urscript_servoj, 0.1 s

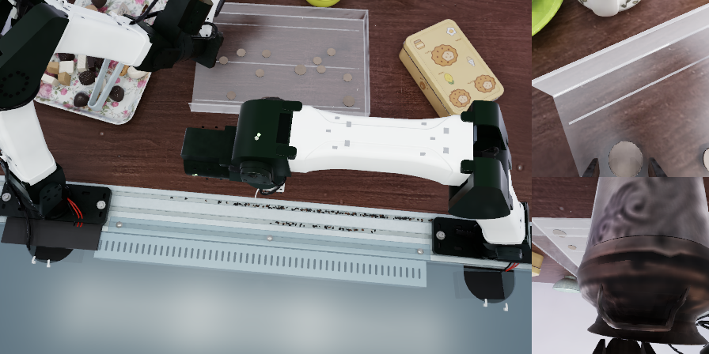R joints 88 124 116 -87 46 -91, 140 -1 172, 71 -9 -69, 4 100 -9, 23. L joints -38 109 52 8 -10 -10, 374 155 19, 63 -25 -74, -39 -92 -2, 34. Camera -166 5 817, 30 1 -95, 9 -100 2
servoj([1.5377, 2.1705, 2.0325, -1.5104, 0.8046, -1.5821]) # right
rq_move(192) # right
servoj([-0.6571, 1.8948, 0.9052, 0.1381, -0.1800, -0.1715]) # left
rq_move(163) # left

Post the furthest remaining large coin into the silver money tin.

servoj([1.5448, 2.1350, 1.9923, -1.4162, 0.7925, -1.5859]) # right
rq_move(205) # right
servoj([-0.6546, 1.8901, 0.9094, 0.1664, -0.1692, -0.1680]) # left
rq_move(160) # left
